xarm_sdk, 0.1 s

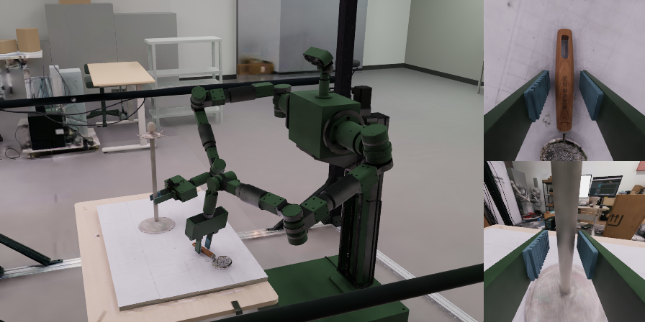R 730 -149 122, 96 22 -17, 23 -97 2, 36. L 613 113 20, 9 -25 -97, -93 -36 0, 38. Base. Camera 1040 1683 948, -33 -88 -34, -94 35 0
right.set_servo_cartesian([730.5, -148.8, 121.8, 174.3, -80.3, 18.8])
right.set_gripper_position(351)
left.set_servo_cartesian([613.1, 113.1, 19.7, 179.7, -15.1, -69.0])
left.set_gripper_position(371)
base.move(0.0, 0.0, 0.0)

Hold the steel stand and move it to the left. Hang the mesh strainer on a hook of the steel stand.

right.set_servo_cartesian([734.4, -149.9, 122.0, 174.0, -80.4, 18.9])
right.set_gripper_position(0)
left.set_servo_cartesian([612.5, 112.1, 18.0, 179.7, -15.0, -68.9])
left.set_gripper_position(0)
